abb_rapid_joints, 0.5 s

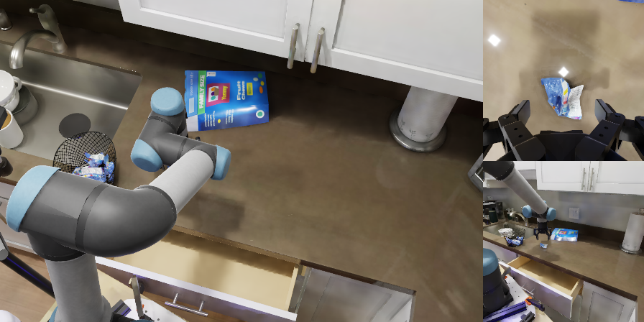R joints -166 -74 115 -131 -90 -30, 466 253 70, -1 1 -100, 70 -72 -1, 81. Camera -84 -296 1371, 43 27 -86, 53 -85 0
MoveAbsJ [-166.3,-73.9,114.8,-130.6,-89.8,-30.4], vmax, fine, tool0;
g_MoveTo 80.6;

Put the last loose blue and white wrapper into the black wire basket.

MoveAbsJ [-166.4,-72.3,115.7,-133.2,-89.8,-30.5], vmax, fine, tool0;
g_MoveTo 80.5;
